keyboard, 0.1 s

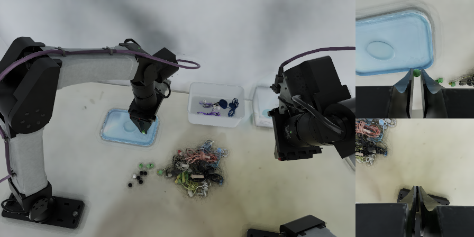R 217 514 239, -4 91 41, 99 0 11, 4. L -97 672 390, 1 100 2, 94 -1 -35, 10. Camera 715, 0 85 53, 100 0 0

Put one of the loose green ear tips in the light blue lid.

R> x4 L> f4 w1 x10
